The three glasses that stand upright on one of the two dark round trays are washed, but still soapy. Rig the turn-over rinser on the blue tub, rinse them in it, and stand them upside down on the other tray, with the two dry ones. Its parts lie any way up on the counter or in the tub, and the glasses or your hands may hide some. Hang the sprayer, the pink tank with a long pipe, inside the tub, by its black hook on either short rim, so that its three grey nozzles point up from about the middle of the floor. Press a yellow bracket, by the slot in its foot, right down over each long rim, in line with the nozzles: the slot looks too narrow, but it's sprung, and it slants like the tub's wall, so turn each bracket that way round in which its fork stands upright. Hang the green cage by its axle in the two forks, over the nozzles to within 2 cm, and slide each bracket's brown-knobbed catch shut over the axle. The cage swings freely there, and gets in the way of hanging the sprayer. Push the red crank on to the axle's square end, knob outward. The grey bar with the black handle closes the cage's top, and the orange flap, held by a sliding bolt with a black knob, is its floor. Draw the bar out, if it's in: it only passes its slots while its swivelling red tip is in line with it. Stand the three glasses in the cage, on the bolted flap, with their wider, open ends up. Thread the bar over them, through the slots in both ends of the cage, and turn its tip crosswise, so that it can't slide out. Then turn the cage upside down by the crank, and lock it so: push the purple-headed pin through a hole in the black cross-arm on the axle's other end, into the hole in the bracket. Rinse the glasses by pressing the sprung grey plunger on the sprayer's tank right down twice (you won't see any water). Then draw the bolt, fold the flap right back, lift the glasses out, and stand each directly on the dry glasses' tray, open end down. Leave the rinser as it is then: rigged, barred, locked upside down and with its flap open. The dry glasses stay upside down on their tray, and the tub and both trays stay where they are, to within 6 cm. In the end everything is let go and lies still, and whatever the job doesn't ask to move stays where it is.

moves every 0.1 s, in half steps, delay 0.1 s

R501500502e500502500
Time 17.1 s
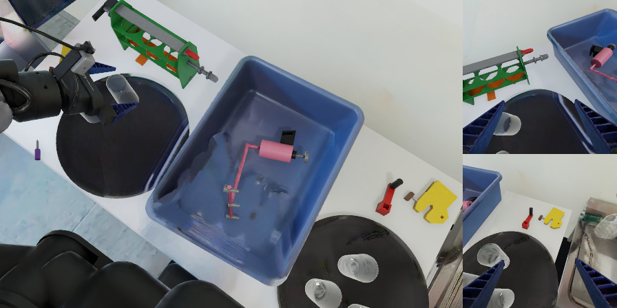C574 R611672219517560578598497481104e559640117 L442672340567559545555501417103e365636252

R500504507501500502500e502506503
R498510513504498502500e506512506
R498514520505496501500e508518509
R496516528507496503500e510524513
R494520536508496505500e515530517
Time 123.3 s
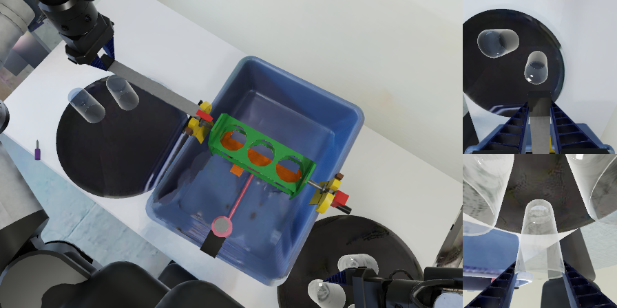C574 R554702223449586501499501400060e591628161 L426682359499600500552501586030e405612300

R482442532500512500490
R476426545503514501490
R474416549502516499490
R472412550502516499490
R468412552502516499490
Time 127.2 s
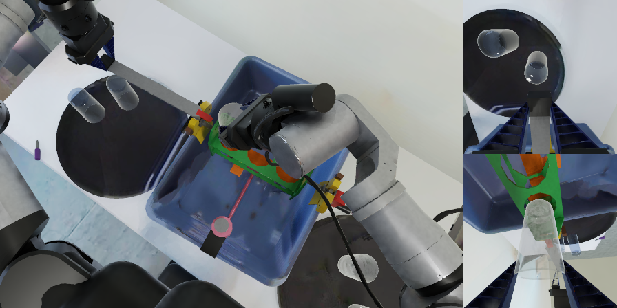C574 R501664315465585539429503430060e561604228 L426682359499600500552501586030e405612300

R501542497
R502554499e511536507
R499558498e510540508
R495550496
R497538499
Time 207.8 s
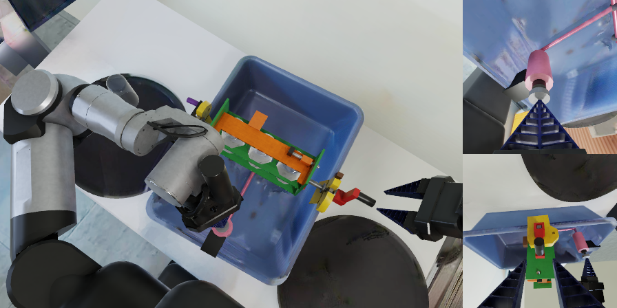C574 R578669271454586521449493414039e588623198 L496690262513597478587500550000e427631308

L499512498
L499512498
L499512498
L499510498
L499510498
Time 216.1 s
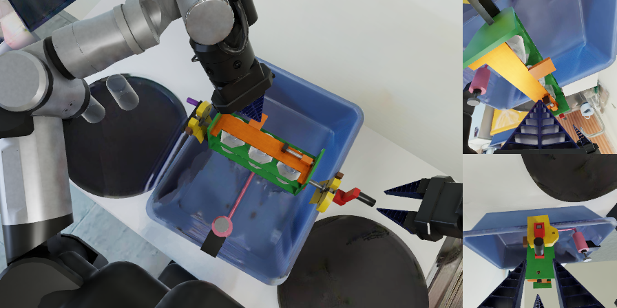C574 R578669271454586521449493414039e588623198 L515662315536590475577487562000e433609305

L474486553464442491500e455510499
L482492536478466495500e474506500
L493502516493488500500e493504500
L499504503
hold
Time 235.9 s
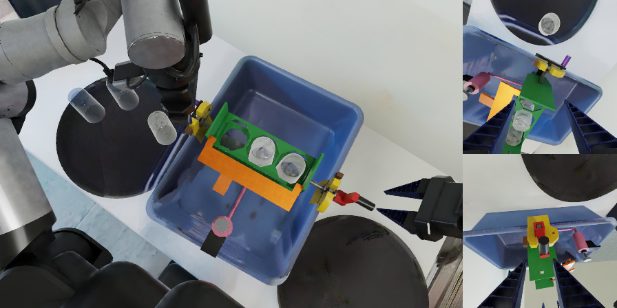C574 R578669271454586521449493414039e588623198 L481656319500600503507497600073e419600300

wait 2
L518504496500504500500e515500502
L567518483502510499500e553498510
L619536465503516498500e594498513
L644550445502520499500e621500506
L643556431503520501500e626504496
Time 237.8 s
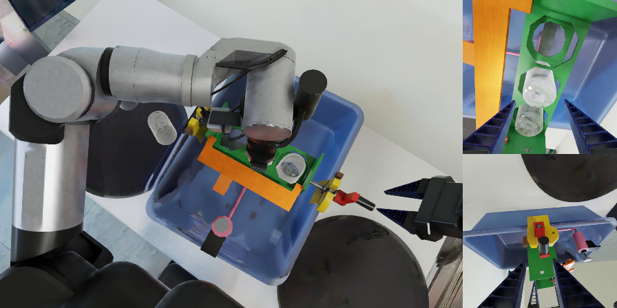C574 R578669271454586521449493414039e588623198 L520675303503600505526495597073e450603301

L497518499e502520508
L497516499e502518508
L501514497
L502514499
L499514498
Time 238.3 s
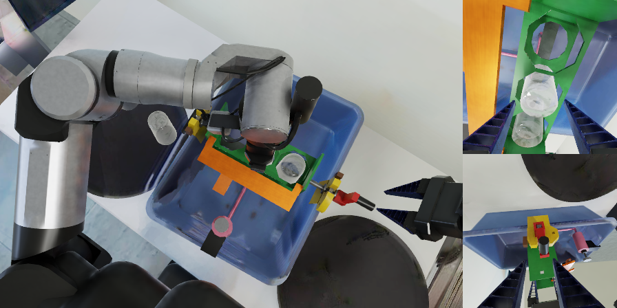C574 R578669271454586521449493414039e588623198 L520680303503600505525495597073e450606302

L499514498
L499512498
L499512498
L500510500
L500506500498500501460
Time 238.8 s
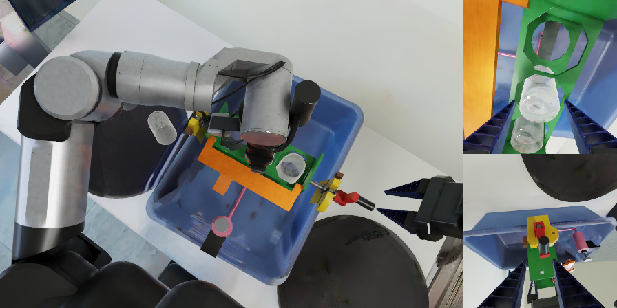C574 R578669271454586521449493414039e588623198 L519682303503600505525495597073e450607302

L498502501498500501460
L497502499501500502460
L497502499501500502460
L497502499500500500460
L497502499500500500460
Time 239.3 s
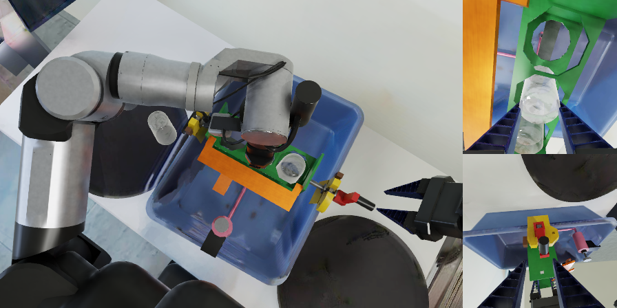C574 R578669271454586521449493414039e588623198 L520682303503600504526495597050e450607302

hold
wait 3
L499478498
L498454497
L503432498
L503426498
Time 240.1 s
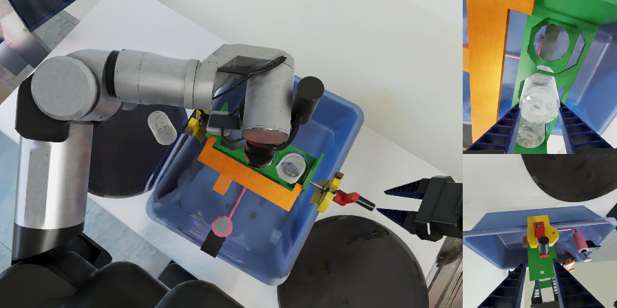C574 R578669271454586521449493414039e588623198 L518677303501600504526496597051e450605301

L505424497
L505422497
L506422499
L505422497
L486418508
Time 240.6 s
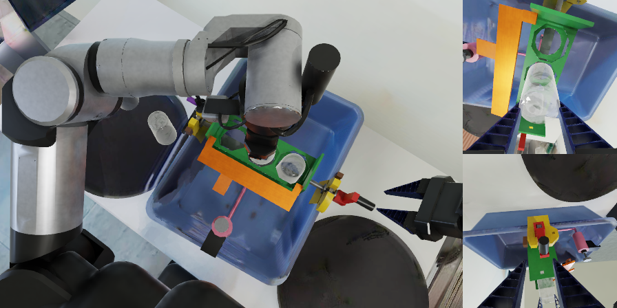C574 R578669271454586521449493414039e588623198 L518659302501600504525496597050e450598298

L469412522
L459408529
L460408527
L467422523
L474438516
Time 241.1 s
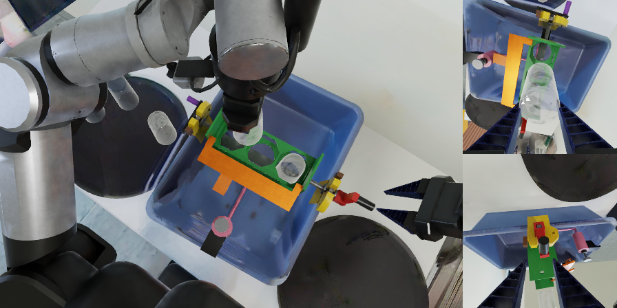C574 R578669271454586521449493414039e588623198 L508638308501600504526496596050e446591295

L488466507
L499486505
L503496501
L502496499
L502496499
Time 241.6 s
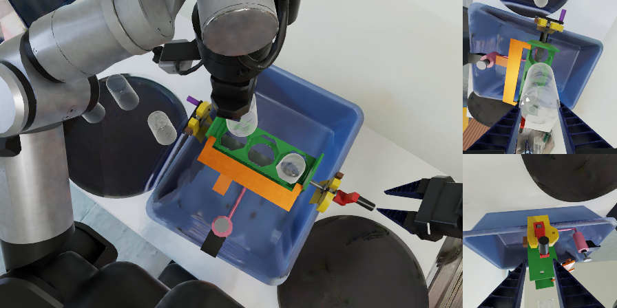C574 R578669271454586521449493414039e588623198 L506633309502600504525495597050e444589294

L502496499
L502496499
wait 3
L494502509e494500501
L470510535e473506509
L435524566e443514518
L402540585502496499490e415522522
L376554592e396528517
L352566588e388532508
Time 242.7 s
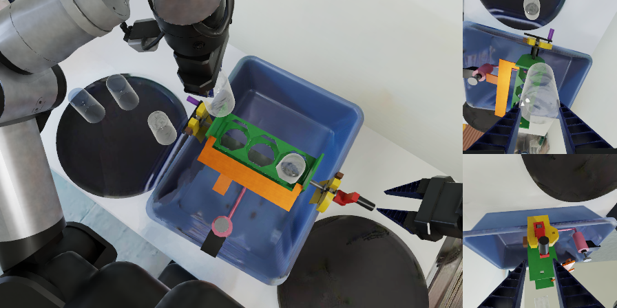C574 R578669271454586521449493414039e588623198 L490637324504600505525494597050e430592296

L338576573497498507490e386536497
L336580551494500506490e390536485
L347578530495500503490e397536474
L367568513496498505490e413530469
L400554500495500503490e438522472
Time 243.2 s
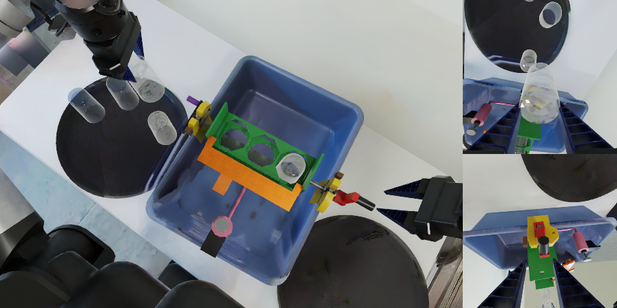C574 R578669271454586521449493414039e588623198 L450656339502600503525496597050e402600294

L441534496e464514482
L475516497e486506492
L496504498
hold
hold
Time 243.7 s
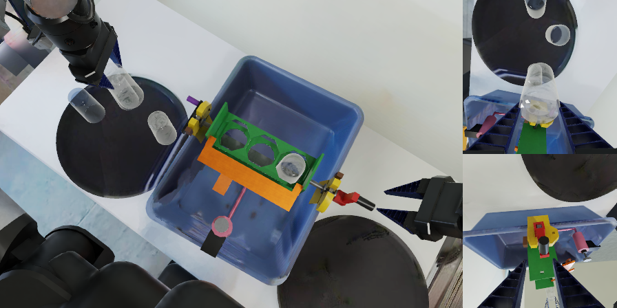C574 R578669271454586521449493414039e588623198 L439661338502600502525498597050e394603290

hold
L495512499e497502499
L484540493e484510493
L467574485500498504490e469518484
L456598470e457518472
L451610450e450516460
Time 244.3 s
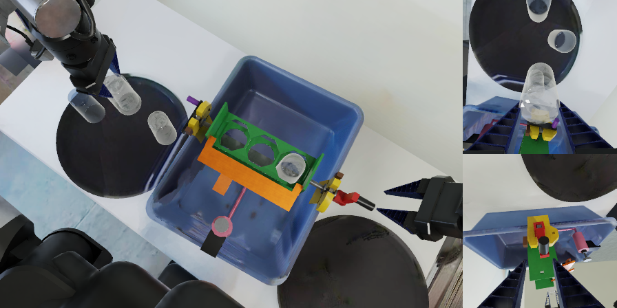C574 R578669271454586521449493414039e588623198 L435672337501600503525497597050e389605287

L443612429498500504490e449506447
L443604411e455494441
L453586400e464482437
L463568396496502500490e475474440
L474548403493504500490e486472450
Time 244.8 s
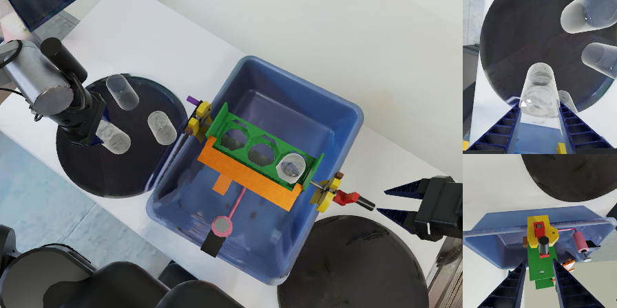C574 R578669271454586521449493414039e588623198 L421699314500600502525498597050e377604272

L484530423e493474462
L492516453e497482476
L497506480e499492491
hold
hold
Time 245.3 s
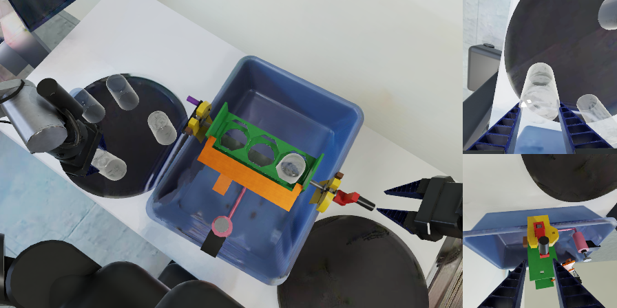C574 R578669271454586521449493414039e588623198 L419704303500600499526501597050e376600265

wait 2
L500504500
L500508500499500503490
L501510497
L502512496500500504490
L501512497500500504490
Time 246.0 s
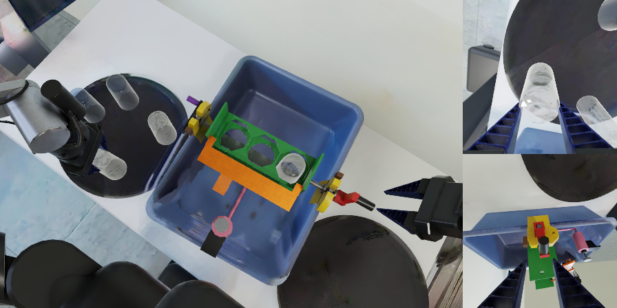C574 R578669271454586521449493414039e588623198 L419705304498600500526500597050e376600266

L504512495498502504490
L502510499
L502508499
L500510500499500503490
L499510498
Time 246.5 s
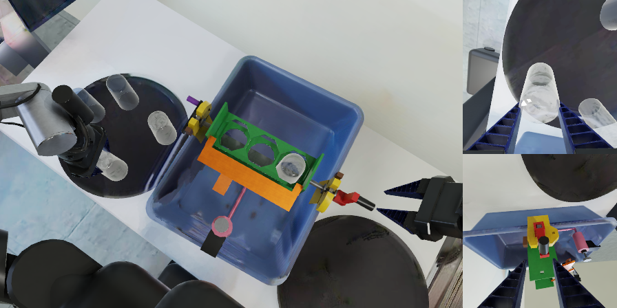C574 R578669271454586521449493414039e588623198 L420707304496600500526501597050e377601269

L498510497
L499510498
L500500500
hold
hold
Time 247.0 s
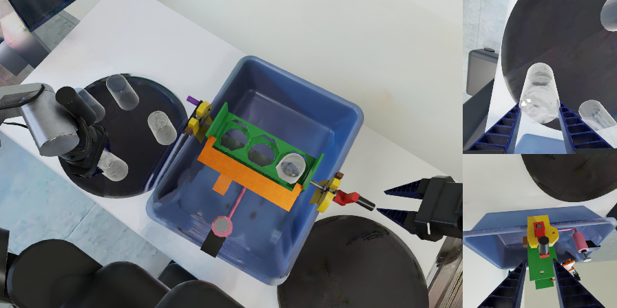C574 R578669271454586521449493414039e588623198 L420708304495600500526501597050e378602270

hold
hold
L500502500500500500522
L500502500500500500522
L500500500500500500517
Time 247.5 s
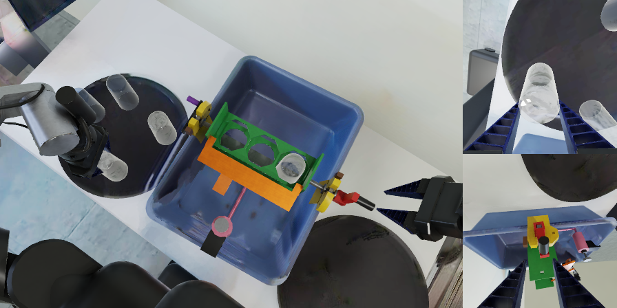C574 R578669271454586521449493414039e588623198 L420708304495600500526502597061e378602270

hold
hold
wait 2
L500478500
L503456501
L505452504
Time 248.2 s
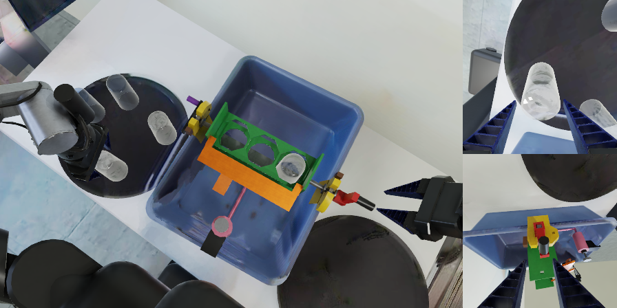C574 R578669271454586521449493414039e588623198 L420704303495600499525502597070e377601269

L507458503
L514460501
L523458500503502498500
L541440498504502495500
L553424495504500495500
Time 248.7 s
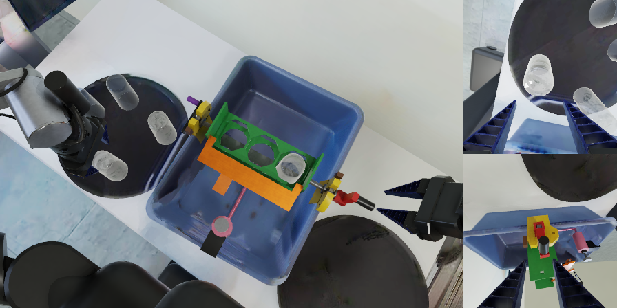C574 R578669271454586521449493414039e588623198 L423693303496600500526501597070e376600266

L558418500506502494500
L559418497504504495500
L558416500504502495500
L559416501506500494500
L558420500506500494500
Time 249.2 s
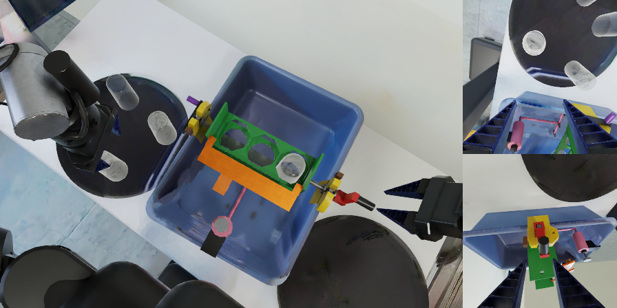C574 R578669271454586521449493414039e588623198 L440670301500600502525498597070e379601272

L557420498504502495500
L547434500504502495500
L538448500504502495500
L521474499
L507492500
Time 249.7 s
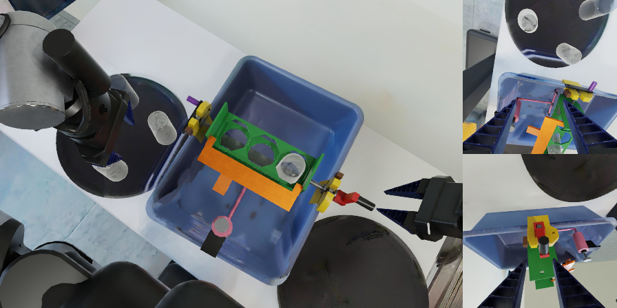C574 R578669271454586521449493414039e588623198 L450656301503600505526495596070e385602280

hold
hold
L505498501e504500507
L522498505498500497500e515504517
L545500512494502494500e530506533
L569502517493502493500e545508547
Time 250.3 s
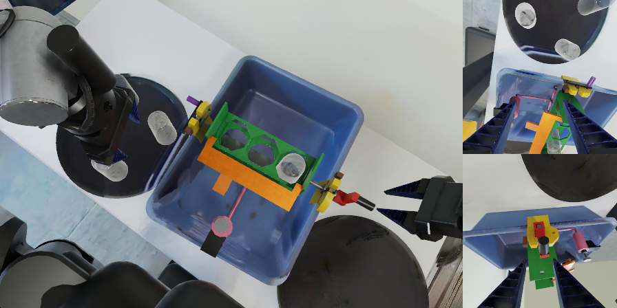C574 R578669271454586521449493414039e588623198 L453656302505600504527495596070e388603284

L588504517492500491500e559508555
L603506515490502492500e575510557
L614508510490502492500e591508557
L624510504491500494500e603504550
L630514498493500500500e617500541
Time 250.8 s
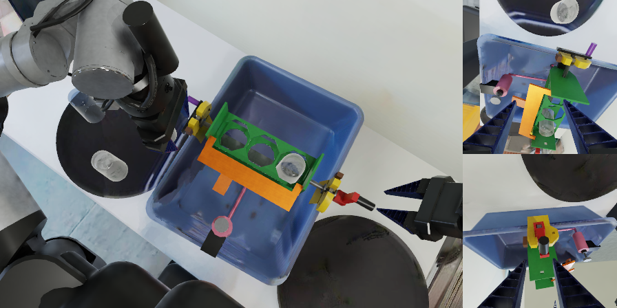C574 R578669271454586521449493414039e588623198 L483657305513599495528501596070e411604298

L632518490e628498530
L628522483498500504500e629496515
L622526477501498506500e628494502
L614528472507496507500e624494488
L603528470509498506500e613494478
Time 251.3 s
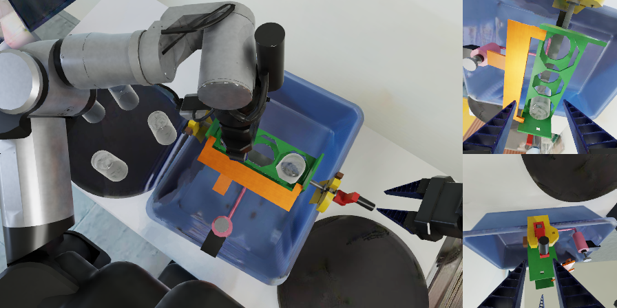C574 R578669271454586521449493414039e588623198 L513663300509599494527503596070e440604303

L588528472509500506500e599494470
L572524475511498507500e585496467
L559520481512498504500e567498468
L542514484508500502500e548498475
L524510493e526500484
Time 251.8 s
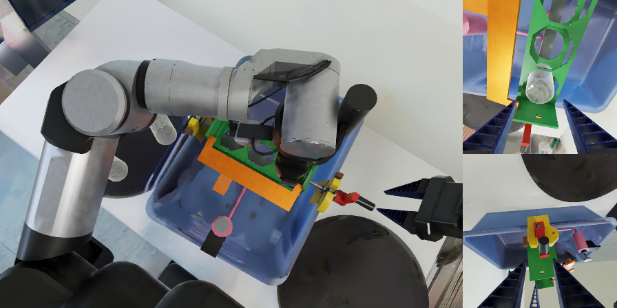C574 R578669271454586521449493414039e588623198 L533669293504600503527496596070e463603296

L509504499e510500494
hold
hold
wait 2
L501516502501498502500
L502532503
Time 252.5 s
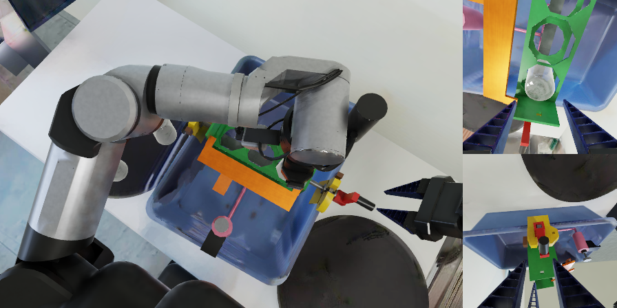C574 R578669271454586521449493414039e588623198 L536670293504600505526495596070e466603294

L502540503
L499536503
L499528498
L499518498
L499516498e506520506
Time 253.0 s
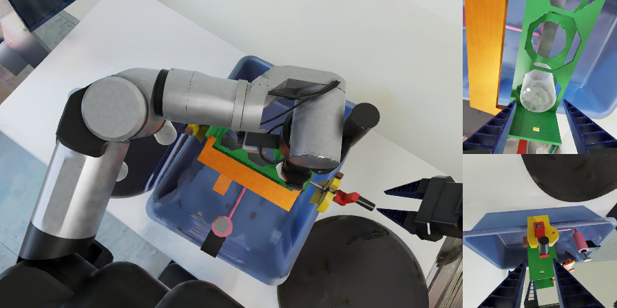C574 R578669271454586521449493414039e588623198 L536678294503600505525494597070e466606295

L498516501e504522507
L500514496
L501512497
L501512497
L499512498
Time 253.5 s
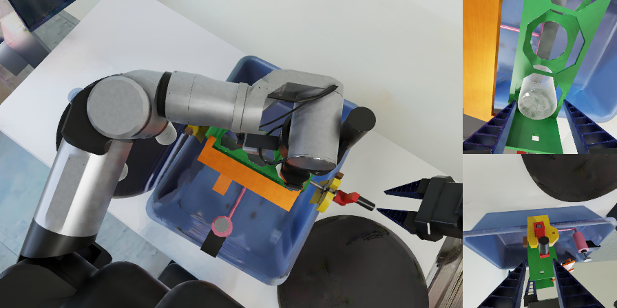C574 R578669271454586521449493414039e588623198 L536681294503600505525494597070e467609296

L499512498
L499510498499500503460
L499506498499500503460
L497502499500500500460
L497502499500500500460
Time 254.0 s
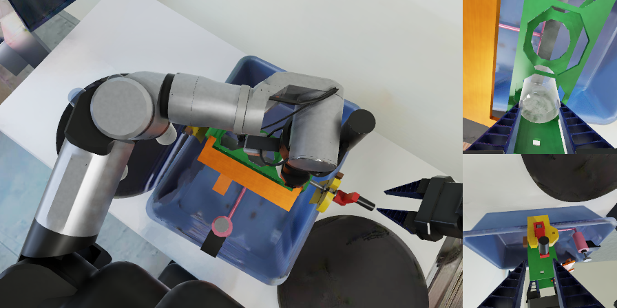C574 R578669271454586521449493414039e588623198 L536682294503600505525495597052e467610296

L498502501500500500460
L498502501500500500460
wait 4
L499478498
L498454497
L502432496
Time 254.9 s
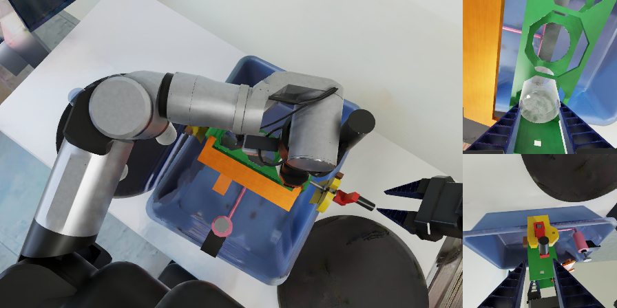C574 R578669271454586521449493414039e588623198 L535679293502600504525495597052e467608296

L502426499
L502424496
L502422496
L502422496
L504424495
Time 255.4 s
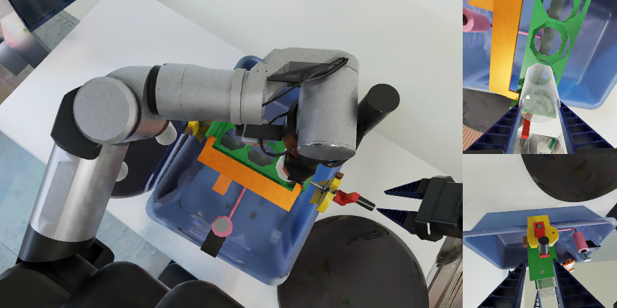C574 R578669271454586521449493414039e588623198 L534661293502600505525495597052e466601292

L484418505
L467412518
L458408528
L458410523
L465424519
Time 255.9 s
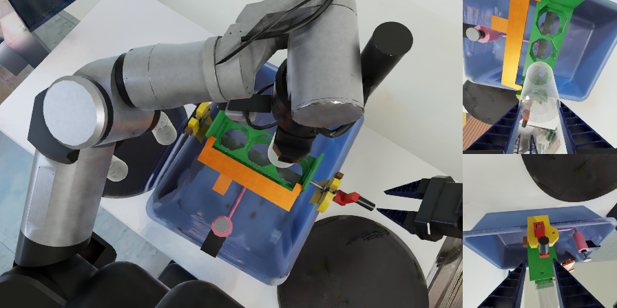C574 R578669271454586521449493414039e588623198 L526640298501600505526495597052e463593290

L474438516
L488466507
L496486505
hold
hold
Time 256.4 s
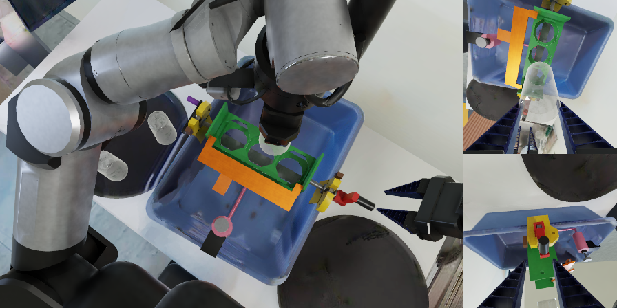C574 R578669271454586521449493414039e588623198 L522632300502600505525495597052e460588288

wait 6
L495500508e497498499
L480502529500494500490e482500509
L457504559502488499490e460502522
L432512584503484498490e437506531
L408520598503480498490e418510534
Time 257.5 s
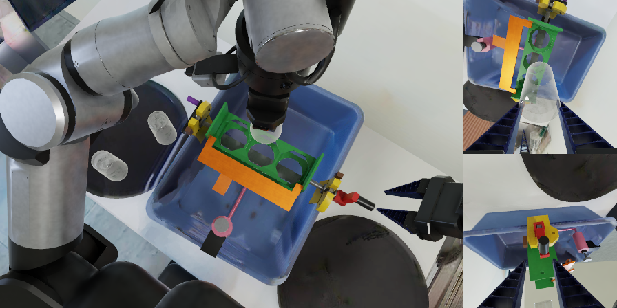C574 R578669271454586521449493414039e588623198 L514633310504600506518493598052e450589291

L388528604503478501490e405514532
L368538602501476502490e395518527
L353550592498474501490e385524519
L341558578497474502490e381528509
L341566557495476503490e386532497
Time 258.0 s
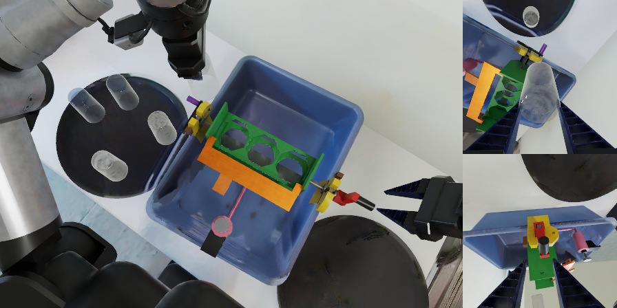C574 R578669271454586521449493414039e588623198 L482641334503600507498493600052e426593297

L344568536493476504490e391532487
L354568519493478504490e402532478
L374564504492482502490e414530475
L398556494492486502490e432526473
L425542492494490501490e451518478
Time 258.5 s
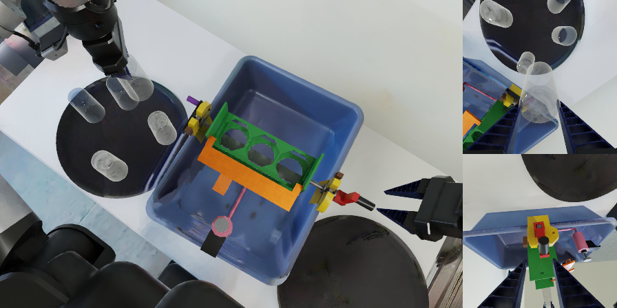C574 R578669271454586521449493414039e588623198 L442659340500600501476499597052e400601292

L456524494e472510484
L485510498e490504495
hold
hold
hold
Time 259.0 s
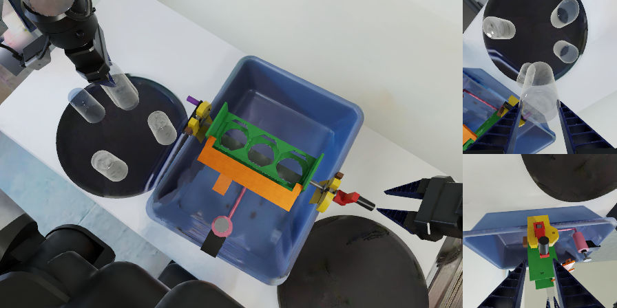C574 R578669271454586521449493414039e588623198 L437662340500600500474500597052e394603290

hold
L501506502e497502499
L498518501e496506500
L497536499e492510498
L495552499500498500490e488512496
L492564495e485514495
L489572490e484514493
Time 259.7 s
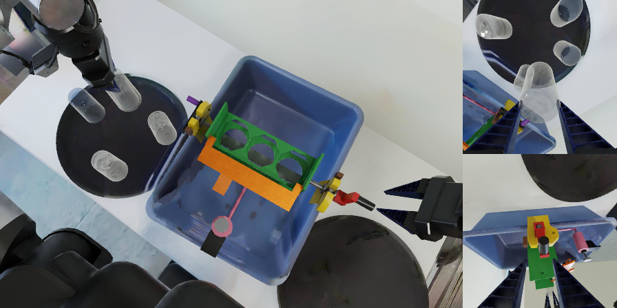C574 R578669271454586521449493414039e588623198 L437670340500600500474500597052e392605289

L486576485e483514492
L483578480e482512490
L483576475e481508488
L482570471e483504487
L482564467e484502486
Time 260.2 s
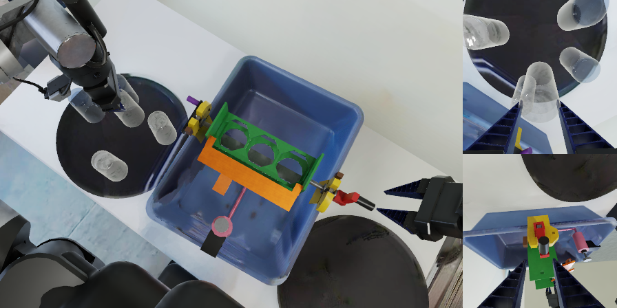C574 R578669271454586521449493414039e588623198 L433691335501600501474499597052e388607287

L481558465e487498487
L484550465e490494487
L489538471e495490491
L494526478e499490494
L493514485e500492496
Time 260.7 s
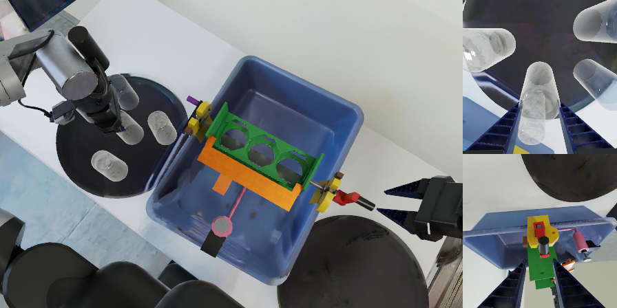C574 R578669271454586521449493414039e588623198 L430702328500600500474500597052e385607284

L494506494e501494497
hold
hold
hold
hold
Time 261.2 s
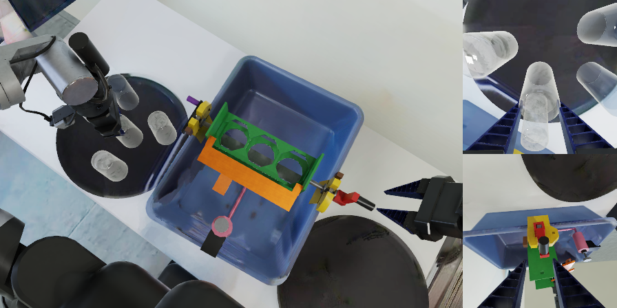C574 R578669271454586521449493414039e588623198 L430704327500600500474500597052e385607284

L500504500
L501508502498500501490
L500512500
L499512498498500504490
L499512498
L502512499498500504490
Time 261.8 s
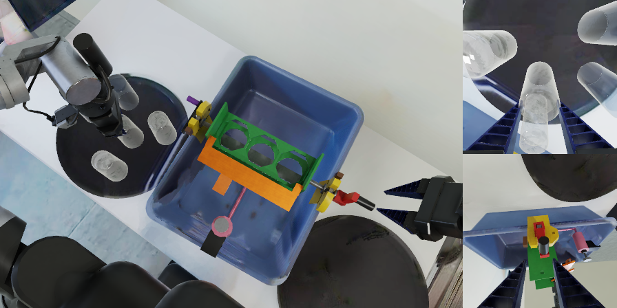C574 R578669271454586521449493414039e588623198 L430705328499600499474500597052e386608285

L500512500
L499510498
L497510499
L497510499
L497510499
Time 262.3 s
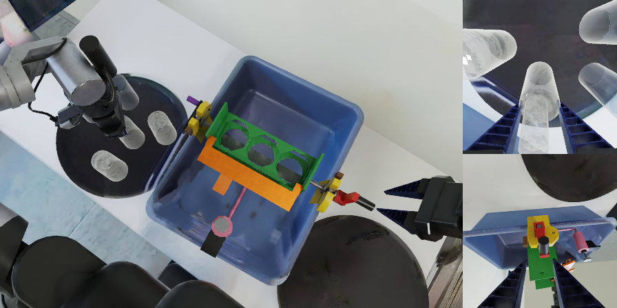C574 R578669271454586521449493414039e588623198 L431707328498600499474501597052e387609286

L499512498
L499512498
L500500500
hold
hold
